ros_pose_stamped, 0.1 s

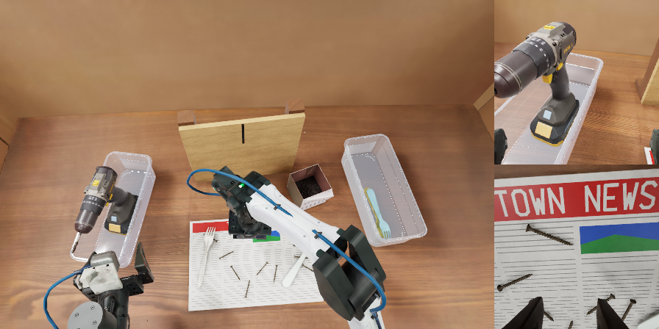R 294 13 81, -8 0 -100, -5 -100 0, 34. L 224 303 208, 95 17 -25, 18 -98 2, 95. Camera 45 21 933, 47 -1 -88, -3 -100 -1
right_pose: {position: {x: 0.2936, y: 0.0127, z: 0.0811}, orientation: {x: -0.999, y: 0.026, z: 0.038, w: 0.001}}
right_gripper: {position: 0.0342}
left_pose: {position: {x: 0.2244, y: 0.3032, z: 0.2082}, orientation: {x: -0.785, y: -0.077, z: -0.612, w: 0.046}}
left_gripper: {position: 0.0948}

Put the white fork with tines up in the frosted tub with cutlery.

right_pose: {position: {x: 0.2783, y: 0.0874, z: 0.0613}, orientation: {x: -0.996, y: 0.075, z: 0.051, w: -0.002}}
right_gripper: {position: 0.0354}
left_pose: {position: {x: 0.2244, y: 0.3031, z: 0.2082}, orientation: {x: -0.786, y: -0.076, z: -0.612, w: 0.046}}
